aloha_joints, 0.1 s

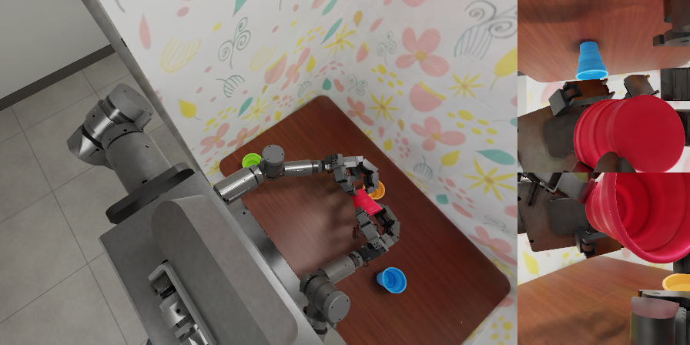R joints -121 117 -151 112 81 61 132, 428 -92 208, 42 91 -3, -63 32 71, 61, tips -59 -57 143, -78 -132 143, -49 -141 138, -5 -90 64. L joints 67 119 77 63 113 28 26, 455 -39 209, -40 -91 1, 82 -36 -45, 33, tips -57 86 125, -63 132 123, -34 142 123, -11 105 32. Camera 77 -11 968, 20 27 -94, 80 -60 0
[1.177, 2.079, 1.348, 1.102, 1.965, 0.486, 0.446, 0.26, -0.057, 0.086, 0.125, -0.063, 0.132, 0.123, -0.034, 0.142, 0.123, -0.011, 0.105, 0.032, -2.103, 2.036, -2.634, 1.950, 1.410, 1.072, 2.297, 0.49, -0.059, -0.057, 0.143, -0.078, -0.132, 0.143, -0.049, -0.141, 0.138, -0.005, -0.090, 0.064]

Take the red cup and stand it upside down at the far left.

[1.177, 2.079, 1.348, 1.102, 1.965, 0.486, 0.446, 0.25, -0.057, 0.086, 0.125, -0.063, 0.132, 0.123, -0.034, 0.142, 0.123, -0.011, 0.105, 0.032, -2.103, 2.036, -2.634, 1.950, 1.410, 1.072, 2.297, 0.52, -0.058, -0.057, 0.143, -0.078, -0.132, 0.143, -0.049, -0.140, 0.138, -0.005, -0.090, 0.064]
